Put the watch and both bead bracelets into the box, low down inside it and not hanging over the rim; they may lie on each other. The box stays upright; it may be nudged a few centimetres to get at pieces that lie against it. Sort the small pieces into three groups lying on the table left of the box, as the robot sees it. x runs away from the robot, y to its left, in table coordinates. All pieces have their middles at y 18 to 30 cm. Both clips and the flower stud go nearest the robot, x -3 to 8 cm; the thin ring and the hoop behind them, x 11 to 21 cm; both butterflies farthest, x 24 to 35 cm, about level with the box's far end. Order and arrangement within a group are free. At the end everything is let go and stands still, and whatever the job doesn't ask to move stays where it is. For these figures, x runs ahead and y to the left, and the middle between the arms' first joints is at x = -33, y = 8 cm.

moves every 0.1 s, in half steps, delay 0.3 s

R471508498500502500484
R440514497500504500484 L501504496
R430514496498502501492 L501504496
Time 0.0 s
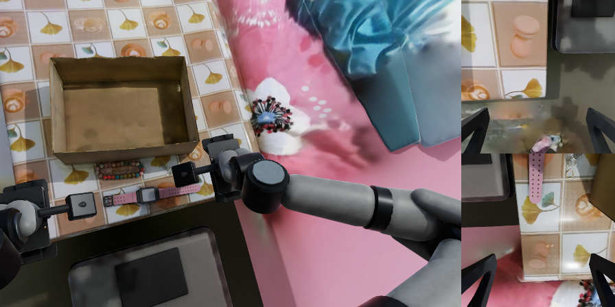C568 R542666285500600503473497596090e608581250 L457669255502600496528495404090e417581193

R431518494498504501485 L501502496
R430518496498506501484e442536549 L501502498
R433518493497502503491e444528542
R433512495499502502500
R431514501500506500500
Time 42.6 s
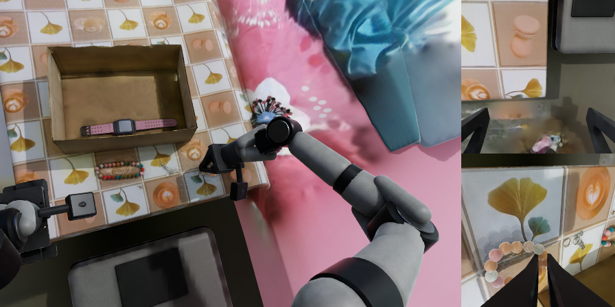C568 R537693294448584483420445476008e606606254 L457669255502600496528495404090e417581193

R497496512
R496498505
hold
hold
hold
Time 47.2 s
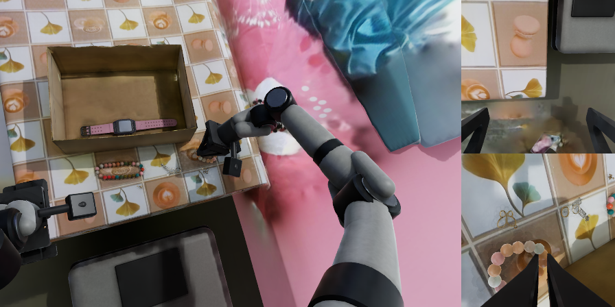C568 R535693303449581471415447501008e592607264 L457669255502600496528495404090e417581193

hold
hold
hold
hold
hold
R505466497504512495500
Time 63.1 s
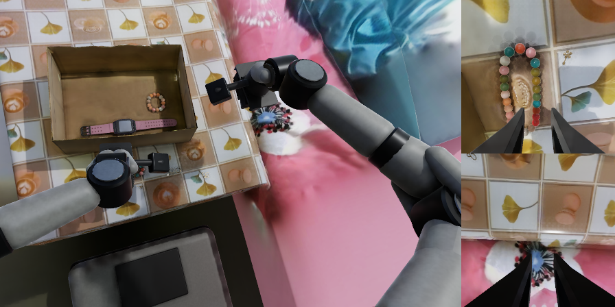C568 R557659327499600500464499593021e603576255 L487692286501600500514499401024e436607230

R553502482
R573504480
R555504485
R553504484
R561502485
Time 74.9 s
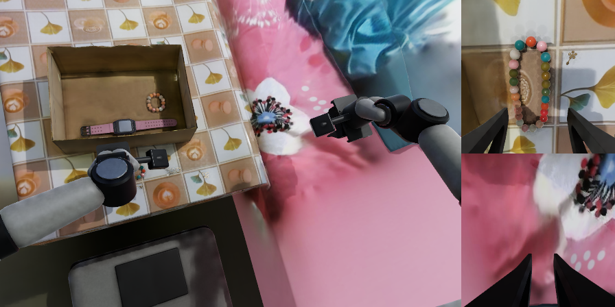C568 R611659316499600499465500594021e614567236 L487692286499600499525499403054e437610230

L501496511
L499496510
L499496510
L500498508
L501498504
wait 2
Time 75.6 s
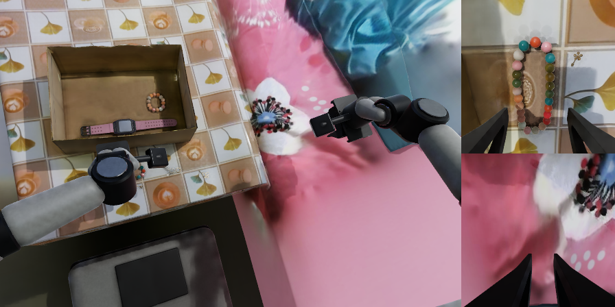C568 R611659316499600499465500594021e614567236 L487693287499600500525500403054e437610230

hold
L499510504
L501518504
L501522502
L504514499
L502510501
L500510500
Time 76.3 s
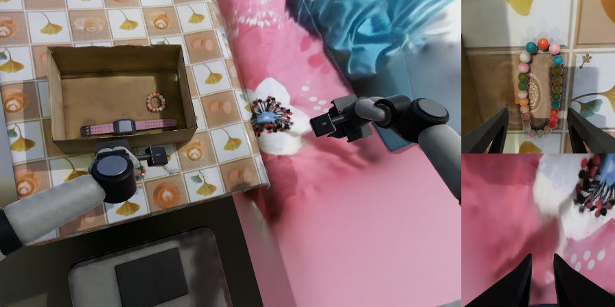C568 R611659316499600499465500594021e614567236 L486695288499600500525500403054e438611230

L499514498
L501514498
L502512499
L502510499
L501506498501498498494
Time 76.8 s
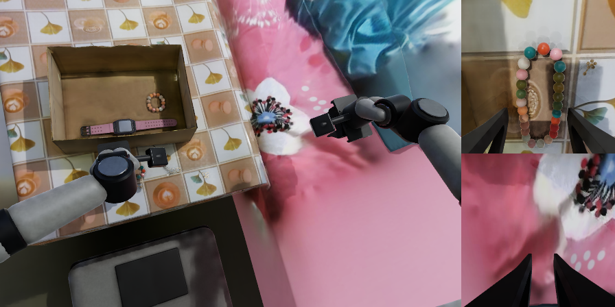C568 R611659316499600499465500594021e614567236 L487698288499600500525500403054e439613230

L500504500500498500494
L499502498500500500488
L499502496500500500488
L497502497500500500488
L499502496498500499488
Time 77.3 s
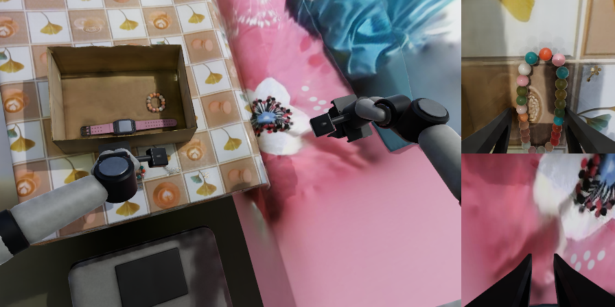C568 R611659316499600499465500594021e614567236 L487699289500600501526501403044e439614230

L499502496498500499488
L499502496498500499488
L501502498498500499488
L499502498500500500489
L501500498500500500489
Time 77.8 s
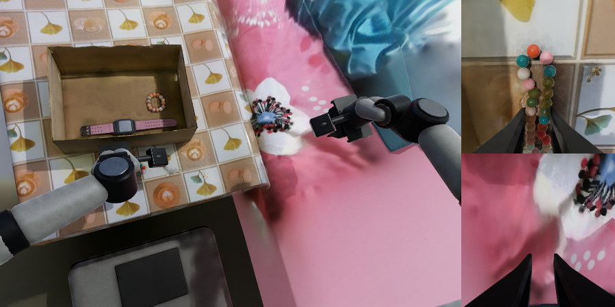C568 R611659316499600499465500594021e614567236 L487699289500600501526501403021e439614230

L501500498498500499494
L501500498500500500494
L500500500500500500494
L500488500500500500505
L500476500
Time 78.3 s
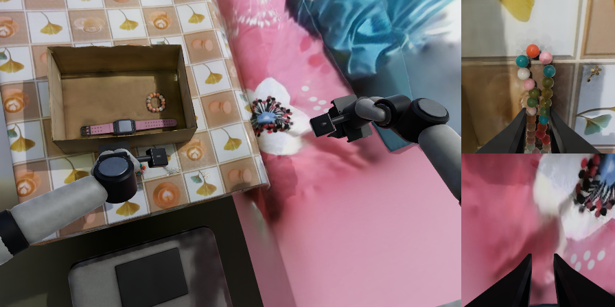C568 R611659316499600499465500594021e614567236 L487699289500600501526501403020e439614230

L502436494
L501400490499502502500
L500380494
L497384497501504502500
L489392516
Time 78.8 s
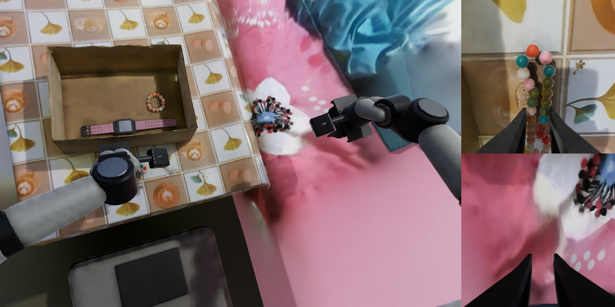C568 R611659316499600499465500594021e614567236 L488689287501600500525500403020e437608230

L484394539500502500500
L481422563
L480454569
L483476566499500502500
L495490567
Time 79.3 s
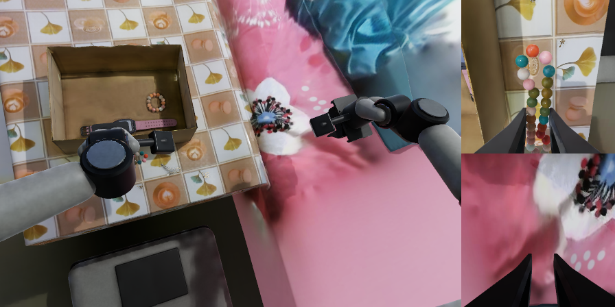C568 R611659316499600499465500594021e614567236 L486663293500600501522501402020e435593232

L492498577502504501500
L488504576
L493526560500504500500
L497542553
L500556544
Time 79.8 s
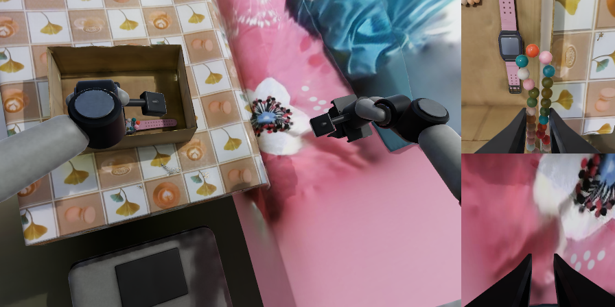C568 R611659316499600499465500594021e614567236 L481663309500600500521500402020e441591237

L502566530500502500500
L504566522
L508568517502504499500
L505542512
L504534507
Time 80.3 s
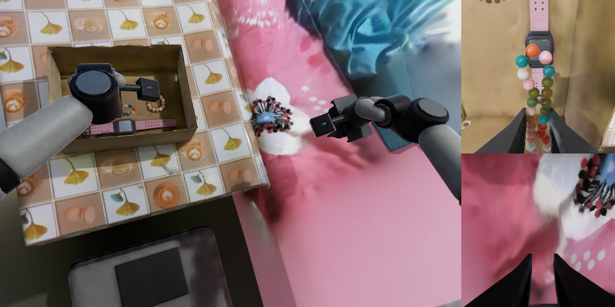C568 R611659316499600499465500594021e614567236 L479676319499600500519500402020e447598242

L503534509
L503534509
L503534503
L505526506
L504518507
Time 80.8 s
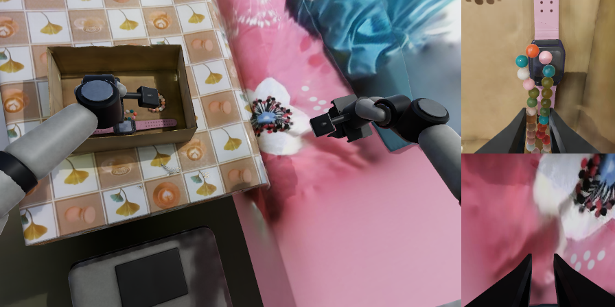C568 R611659316499600499465500594021e614567236 L479687320500600500519500402020e450604243

L504514507
L504510507
L502506507
L502504507
L502506507
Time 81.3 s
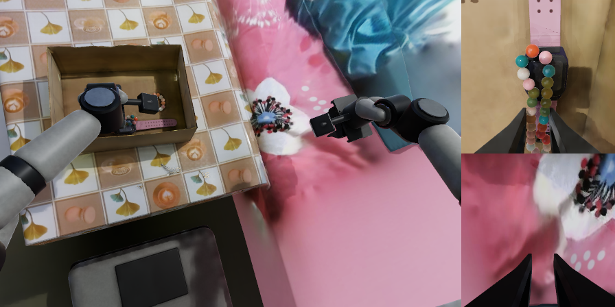C568 R611659316499600499465500594021e614567236 L479692320500600499518499402020e452607243

L502508507
L502508507
L502502507502500501514
L502498507502500501513
L502498507502500501509
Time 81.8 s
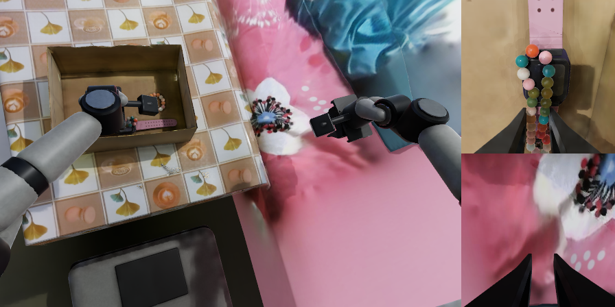C568 R611659316499600499465500594021e614567236 L479694320500600499518499402020e453609243

L502498507
L501498504
L501498502
hold
hold
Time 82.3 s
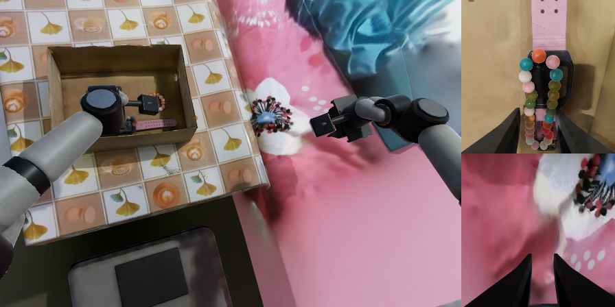C568 R611659316499600499465500594021e614567236 L479694320500600500519500402032e453608243

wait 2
L499488502
L500476500
L502436499500506500500
L494402498498510501500
L495382494499514502500
L498382487499514502500
L509402457498512501500
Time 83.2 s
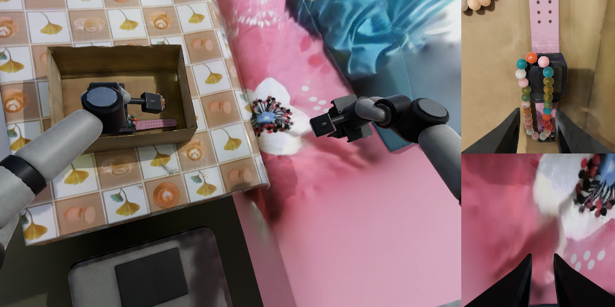C568 R611659316499600499465500594021e614567236 L481685320500600501514501401032e450604242

L515416436496512501500
L521454423496512501500
L520482425496508501500
L519498428498506501500
L522512432498508501495
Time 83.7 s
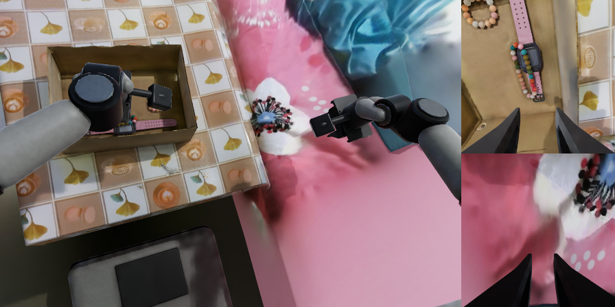C568 R611659316499600499465500594021e614567236 L486661311500600502501502400032e442590238

L524522434498508499495
L523526436498508499500
L521542444498508499500
L519558449498508501500
L518564453498506501500
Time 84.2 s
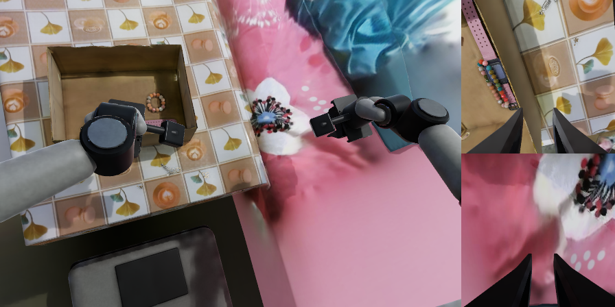C568 R611659316499600499465500594021e614567236 L493663296500600502493502400027e437589233

L520564462498508499500
L522564469498510499500
L519564472498510499500
L512546481
L507536490
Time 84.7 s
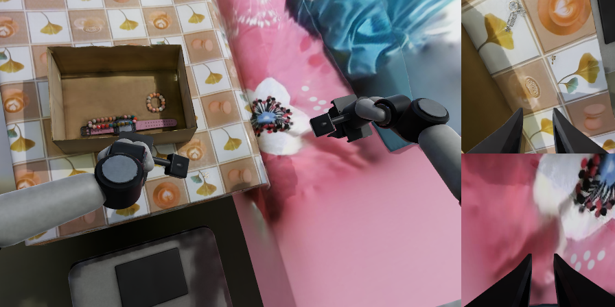C568 R611659316499600499465500594021e614567236 L497678286500600501487501401027e437595232

L504536493
L502538492
L503534488
L504524495
L503520497
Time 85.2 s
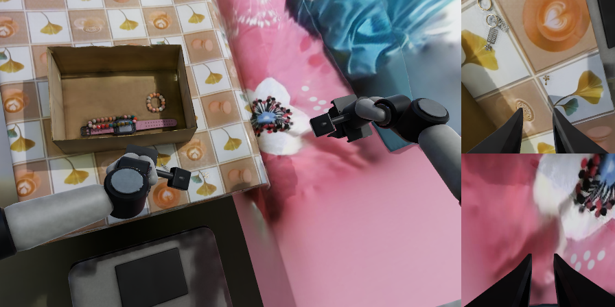C568 R611659316499600499465500594021e614567236 L498687283500600501485501401027e438601233

L502518494
L500518492
L500514494500502500500
L501514496
L499514496
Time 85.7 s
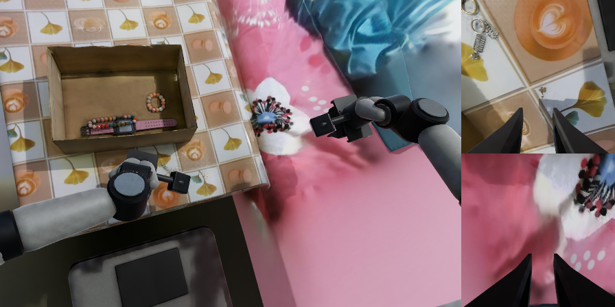C568 R611659316499600499465500594021e614567236 L499691282500600501485501401027e439604233

L499514496
L502510494
L501506496
L499504498
L499504498
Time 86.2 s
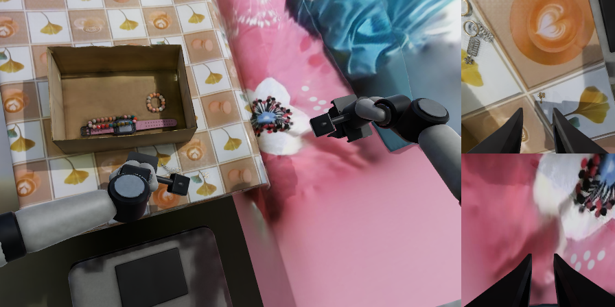C568 R611659316499600499465500594021e614567236 L499694282500600501484501401027e439605233

hold
hold
hold
hold
L502506499499502502500
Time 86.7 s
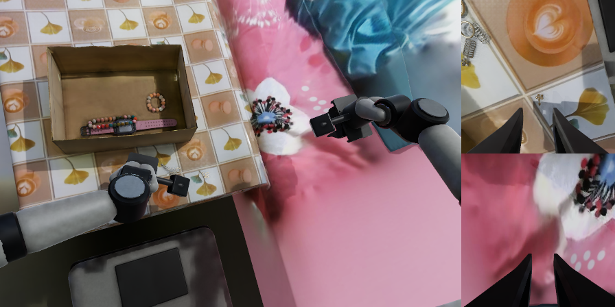C568 R611659316499600499465500594021e614567236 L499694281500600501484501401027e440606233

L505514497499504502500
L507518496
L505518497
L502516499498502499500
L502516499
L500516500
L501518498
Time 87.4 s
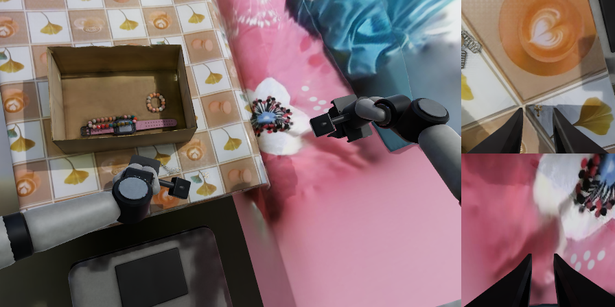C568 R611659316499600499465500594021e614567236 L500698281499600500482500402027e441607233

L501512498500500500495
L499506496500500500495
L499506496500500500492
L498506493498500499492
L500506494498500499492
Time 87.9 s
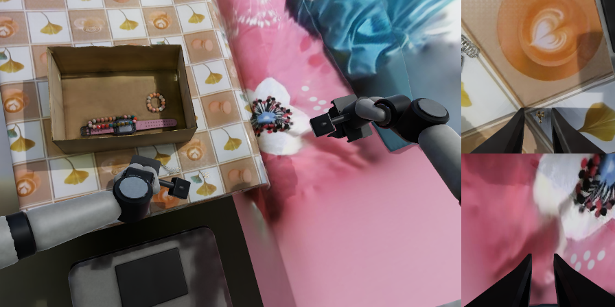C568 R611659316499600499465500594021e614567236 L500699282499600501481501402022e441608233

L498498491498500499494
L500500500500500500495
L500500500500500500495
L500500500500500500495
L498500499500500500495
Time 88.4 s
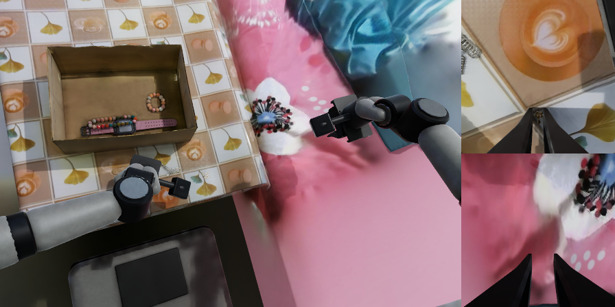C568 R611659316499600499465500594021e614567236 L500699282499600501481501402007e441608233

L498500499500500500495
L498500499500500500506
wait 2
L500488500
L500476500
L471452493498494499500
L436434491498490501500
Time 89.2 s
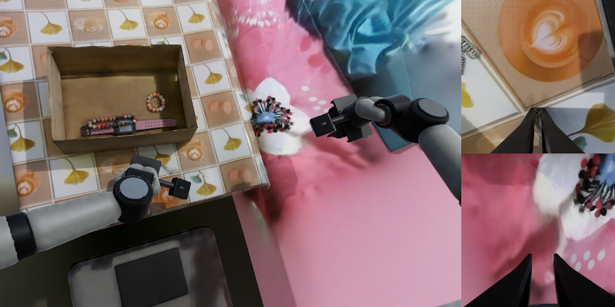C568 R611659316499600499465500594021e614567236 L501699282500600501480501402006e440607232

L411454490499486504500
L409480490499488502500
L420494483498490499500
L448496487498494499500
L450496494500494500500
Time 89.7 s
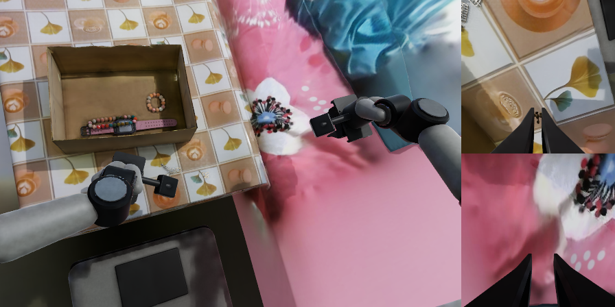C568 R611659316499600499465500594021e614567236 L488689280499600502485502401006e433599227

L444496492499494498500
L427498487498490499500
L442498491500492500500
L462510495
L473516498501496498500
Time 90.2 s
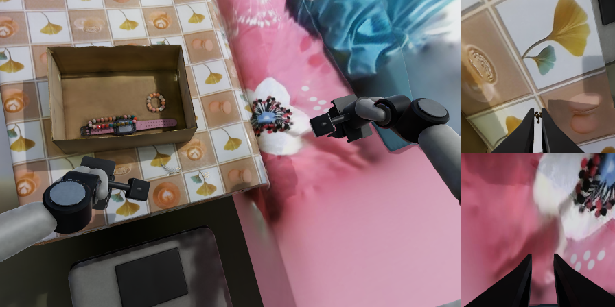C568 R611659316499600499465500594021e614567236 L473690276499600500490500401006e426596219

L471522498
L470520495
L478514498
L483510501500496500500
L484508504
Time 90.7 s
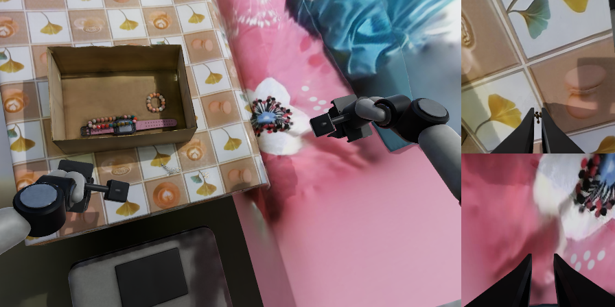C568 R611659316499600499465500594021e614567236 L466694274500600500492500400006e424595215

L485506502
L489502503
L493504504
L494506505
L497508503
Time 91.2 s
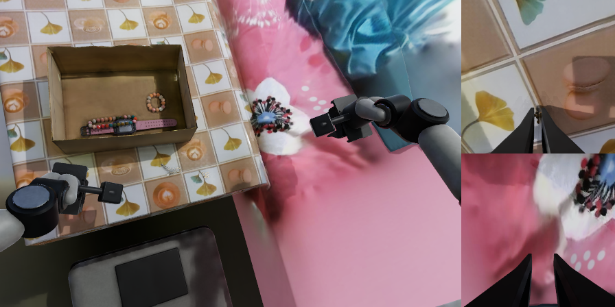C568 R611659316499600499465500594021e614567236 L464696274500600500493500400006e423596214

L499508504
L498504506502498501514
L500500506502500501512
L500498506502500501508
L500498506
